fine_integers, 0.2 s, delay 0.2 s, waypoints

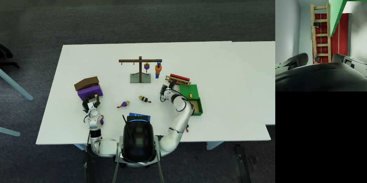R 429 -233 71, 83 -55 0, 1 1 -100, 44, tips -30 60 130, -31 112 124, -56 44 53. L 338 267 79, 89 -45 -7, 45 89 -2, 15, tips 22 72 121, 27 99 123, 53 41 49. Camera -126 -10 995, 48 1 -88, 0 -100 -2
42867,-23288,7072,-8589,16254,-16205,4418,-3039,5954,12973,-3129,11150,12439,-5606,4381,5309,33822,26715,7948,3652,16155,-3680,1526,2153,7169,12056,2701,9870,12253,5283,4053,4873

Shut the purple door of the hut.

42950,-23256,7014,-8534,16266,-16252,4882,-3023,6046,12965,-3089,11008,12424,-5606,4381,5309,35221,26509,7748,3616,16190,-3529,0,2153,7172,12055,2704,9879,12255,5283,4054,4872
